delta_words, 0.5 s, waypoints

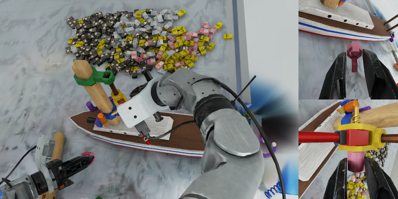R -150 550 388, -66 65 37, -36 -71 61, 19. L -285 633 292, 72 40 56, 67 -60 -44, 17. Camera 717, -17 81 56, 98 21 0

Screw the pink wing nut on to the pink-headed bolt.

R right 0 close 19 L right 35 up 59 away 29 tipnear 14 tipright 29 close 17
